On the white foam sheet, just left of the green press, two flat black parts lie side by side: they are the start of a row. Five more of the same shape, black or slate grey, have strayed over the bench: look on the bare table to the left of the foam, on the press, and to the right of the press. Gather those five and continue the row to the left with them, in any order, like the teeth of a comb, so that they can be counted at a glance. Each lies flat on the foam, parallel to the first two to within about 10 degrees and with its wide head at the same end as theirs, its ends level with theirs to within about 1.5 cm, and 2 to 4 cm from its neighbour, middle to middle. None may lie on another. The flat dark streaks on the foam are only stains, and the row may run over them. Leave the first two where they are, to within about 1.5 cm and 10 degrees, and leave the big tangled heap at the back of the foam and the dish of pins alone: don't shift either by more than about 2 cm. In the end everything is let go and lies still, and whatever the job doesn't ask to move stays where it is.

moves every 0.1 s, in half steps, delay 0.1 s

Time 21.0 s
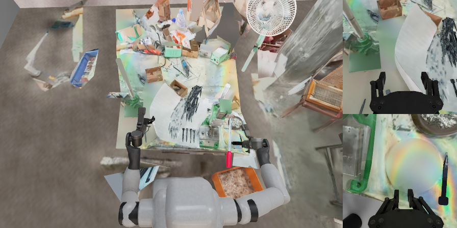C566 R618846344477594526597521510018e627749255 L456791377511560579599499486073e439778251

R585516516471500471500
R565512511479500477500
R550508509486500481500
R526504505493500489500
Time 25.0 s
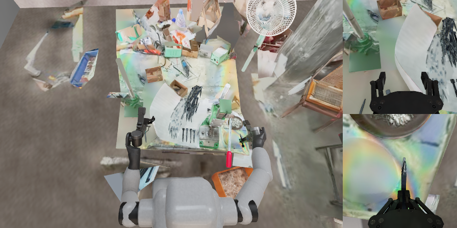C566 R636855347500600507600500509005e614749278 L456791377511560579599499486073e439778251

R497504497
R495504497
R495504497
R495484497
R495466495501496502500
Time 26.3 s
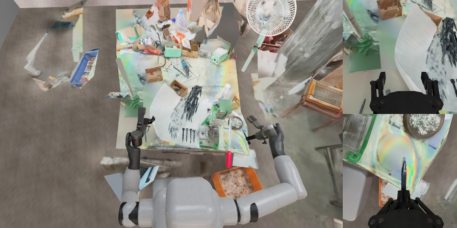C566 R630813342485598516591507540005e636728256 L456791377511560579599499486073e439778251

R455378486519458501500
R445380490520456499500
R427390491522452496500
R421398493525452491500
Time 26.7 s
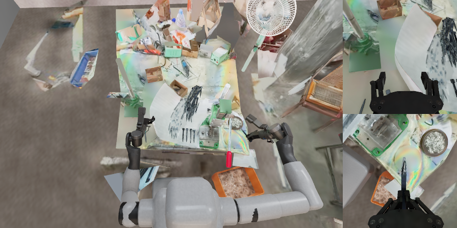C566 R620790339478595523575501566005e641717246 L456791377511560579599499486073e439778251

R405412493524450489500
R399422495523448485500
R389440497522446483500
R383454503524444483500
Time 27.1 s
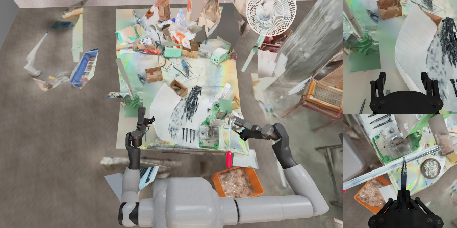C566 R602774337477593530546483587005e641714243 L456791377511560579599499486073e439778251

R379482506522440482500
R380500510519438480500
R381526512515440479500
R386542515515442479500
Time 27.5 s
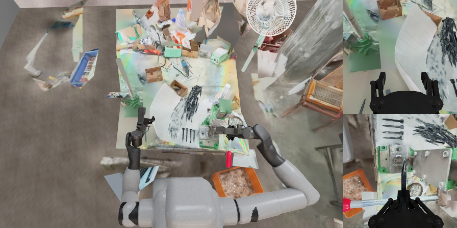C566 R578772339477591534502466594005e639719253 L456791377511560579599499486073e439778251

R393562517512444482500
R401574519510448483500
R409584523510450483500
R412586526508448483500
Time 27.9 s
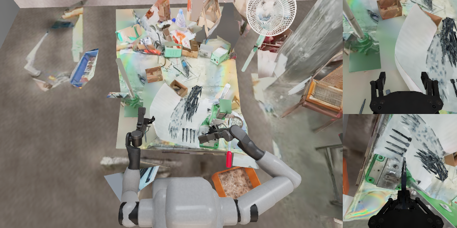C566 R557785343477591533461460583005e631729268 L456791377511560579599499486073e439778251

R417590529506450484500
R420592532508452485500
R422596534506450486500
R427598535506450486500
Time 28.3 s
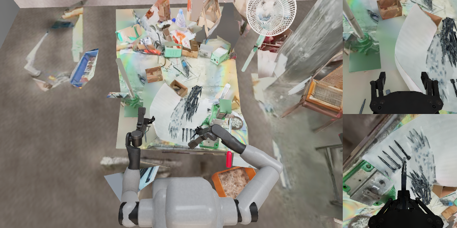C566 R539803349475592530429461559005e618737281 L456791377511560579599499486073e439778251

R435598541507452488500
R437600542505452488500
R442602547506452490500
R444604546506452490500
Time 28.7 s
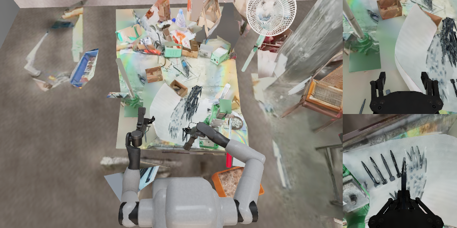C566 R524823357472593525410465526005e602742291 L456791377511560579599499486073e439778251

R459596540504462491500
R466584534504470493500
R483564528503480495500
R490548517501486496500
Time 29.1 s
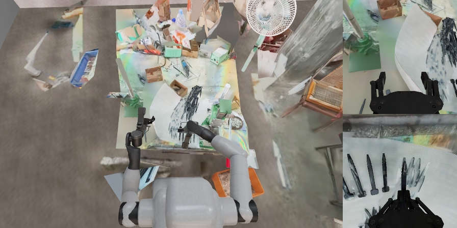C566 R514841364469593520405469499005e583745298 L456791377511560579599499486073e439778251

R501532512501492498500
R502524506
R505514503
R501504498
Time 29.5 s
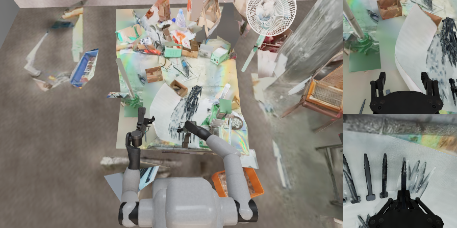C566 R513847366469593519405470494005e575746298 L456791377511560579599499486073e439778251

hold
hold
R505502503
R505502503
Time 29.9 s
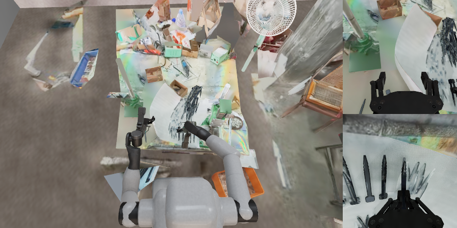C566 R512847366469593519405470494005e574746298 L456791377511560579599499486073e439778251

hold
hold
hold
R500504494500504500500
R501510489499508498500
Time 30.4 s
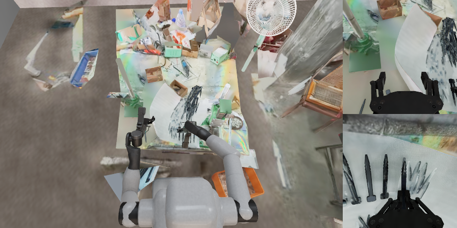C566 R513847366470593519405470494005e574746298 L456791377511560579599499486073e439778251

R500508494500506500514
R500500500500502500514
R501498504500500500511
hold
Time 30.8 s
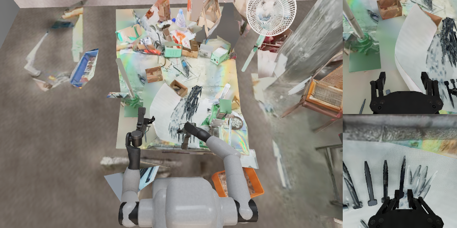C566 R513848365471594520404471497017e575747297 L456791377511560579599499486073e439778251

R501498504
R501498502
R501498502
hold
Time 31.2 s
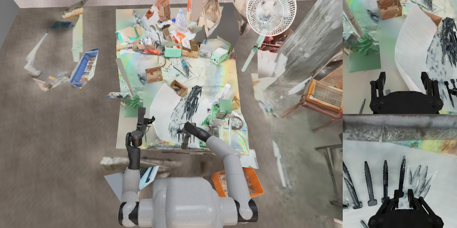C566 R513848365470594519405470497018e575747297 L456791377511560579599499486073e438778251

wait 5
R504486499 L496510499493504504500
R507472494 L489520499484508509500
R528460474499500498500 L476540496464516514500
R547456452497498497500 L469554494451522518500
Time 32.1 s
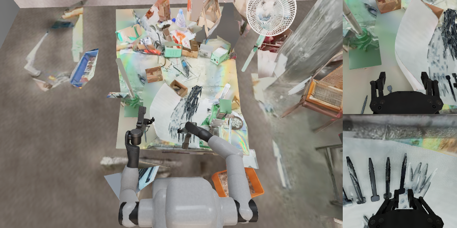C566 R515845364472594520404472497018e581746297 L456795376514568572598500481073e434775255

R569462433495496497500 L449564487439510527478
R574468423495494497500 L445580474426496531478e407318638
R583472417495496497500 L441608460429470530460e475384611
R579470416495496497500e597486444 L423628453439444533468e523442585
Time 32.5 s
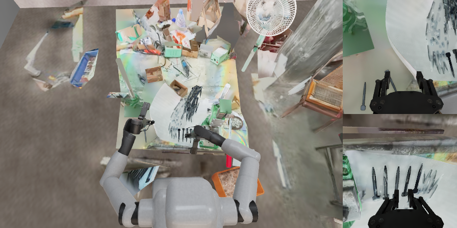C566 R530838351474595517403475496018e601742292 L457805374513588547597500474049e416758270

R570474425496498495500e580490445 L426650458471438523476e519496524
R557478435497498497500 L451660466502444508491e512534474
R541484451 L474640472516468498500
R533488462498498499500 L489610482518484491500
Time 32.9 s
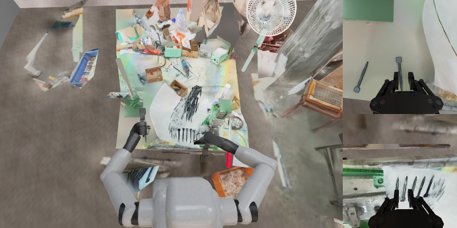C566 R545833338477596515403478496018e616739283 L446831370491592539599506508020e417756274

R514494477 L486580487512490492500
R503500489 L486564487507494496500
R496502495 L491532496
R499502496 L498514494
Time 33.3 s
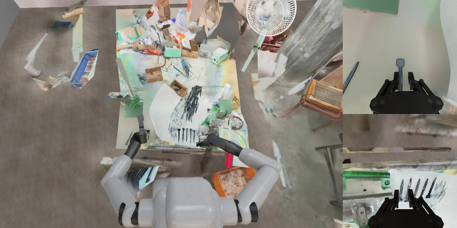C566 R548831335478596514403478495018e620737280 L444845369492588547599500515020e418761268

R499502496 L504502499
R499502496
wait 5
L499506498
L499512496
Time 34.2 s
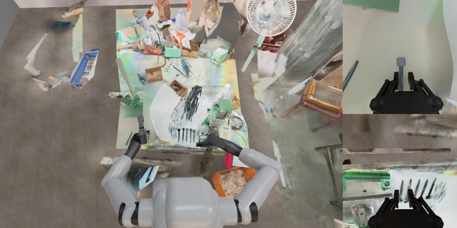C566 R548832334478597514403478495018e620738280 L444846368492588547599500516020e418761268

L496512495
L496512495
L497512497
L497510497
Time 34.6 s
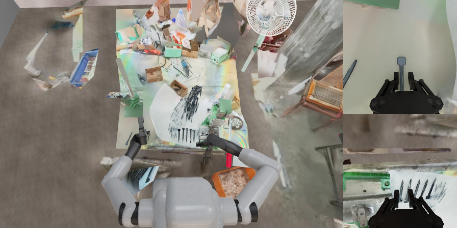C566 R548832334478597514403478495018e620738280 L444849367493588547599500516020e418761268

L497510497
L498514499
L499512498
L499508498
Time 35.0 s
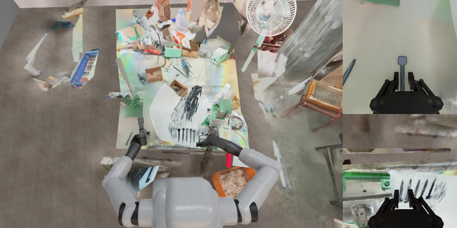C566 R548832334478597514403478495018e620738280 L444851367493588547599500516020e419762268

L498506501
L498506499
L498506501
L500508500
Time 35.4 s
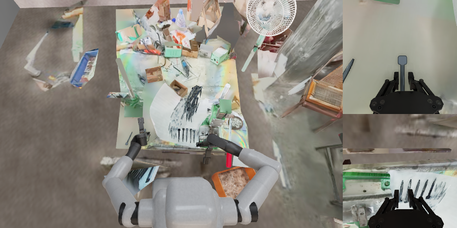C566 R548832334478597514403478495018e620738280 L444852367493588547599500516020e419762268

L500508500
L498506501
L498506501
L500500500
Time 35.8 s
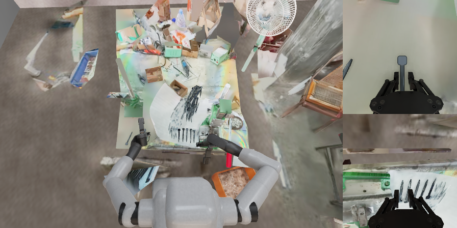C566 R548832334478597514403478495018e620738280 L444853367493588547599500516020e420762268

L500500500
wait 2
L500504500500500500495
L500506500500500500495
L499508498500500500491
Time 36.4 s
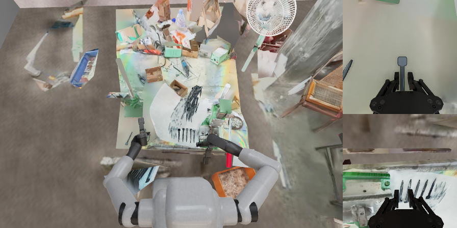C566 R548832334478597514403478495018e620738280 L444853368492588547599500516017e420762268

L501510498500500500492
L503508495500500500494
L505506495498502499495
L503506495498502499495
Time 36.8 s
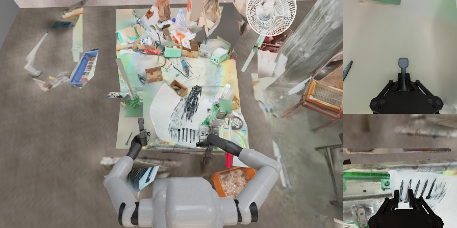C566 R548832334478597514403478495018e620738280 L443854368492587548599500516005e420763269

L501506496498500501495
L498504494
L500504494
L500506494498500501505
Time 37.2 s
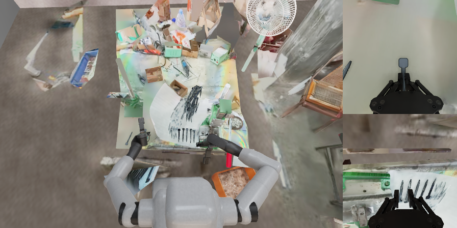C566 R548832334478597514403478495018e620738280 L444854368492588548599500516005e420762268

L498506494
L499504496
L502486491
L505468488499502498500
L527448470501504496500
L545440446503504495500
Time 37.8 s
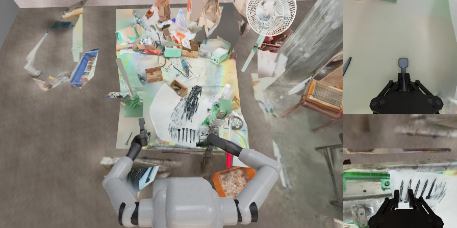C566 R548832334478597514403478495018e620738280 L446850365493588547599499515005e418762266

L577448425502506491500
L591456417502506491500
L609462430501508489500
L620468446499510490500
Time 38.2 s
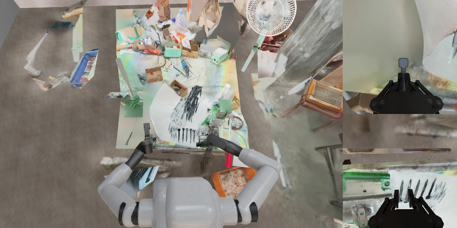C566 R548832334478597514403478495018e620738280 L461841351500588547599494511005e415764259

L626490496499512490500e562538514
L627508540501512489500e588538540
L617522569504510491500
L608524584506514492500
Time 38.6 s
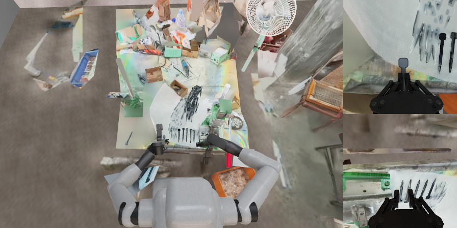C566 R548832334478597514403478495018e620738280 L486841351510588547599487503005e426769261

L590524577507512494500
L571522570509510493500
L547524551507508496500
L529526536504504499500
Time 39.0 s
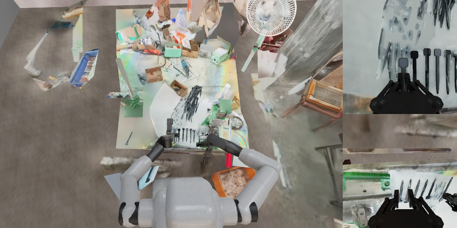C566 R548832334478597514403478495018e620738280 L504846365519585549598482493005e440769273

L512522522
L505514511
L498506507
L500498506
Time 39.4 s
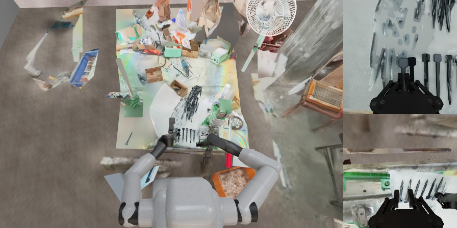C566 R548832334478597513403478495018e620738280 L507851368520585549598481492005e445768276

L498494507
L500494506
L500494506
L499496504
L501498502
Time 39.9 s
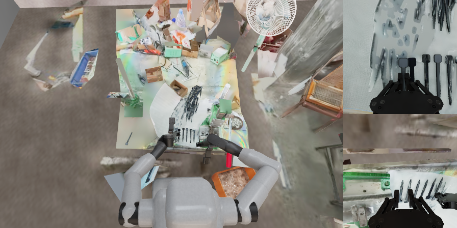C566 R548832334478597513403478495018e620738280 L507851368520584550598482492005e446768276

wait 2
L495500505502500499500
L489502511
L486504510
L485506506
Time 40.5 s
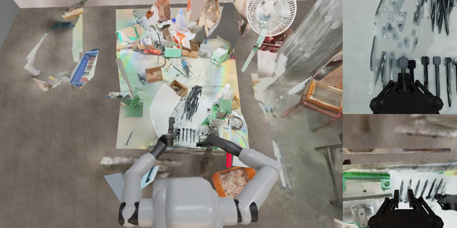C566 R548832334478597513403478495018e620738280 L506851369521584551598481492005e445768276

L490504503502500499514
L492504500502500499514
L495504497500500500511
L499506496
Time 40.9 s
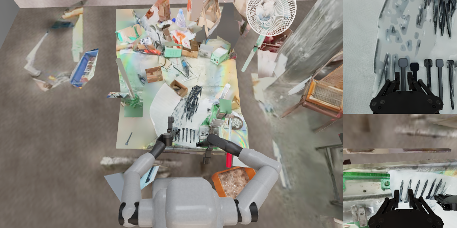C566 R548832334478597513403478495018e620738280 L505851371521583552598481492017e445768276

L497504497
L497504497
L497504497
L499504498
L499502498
hold
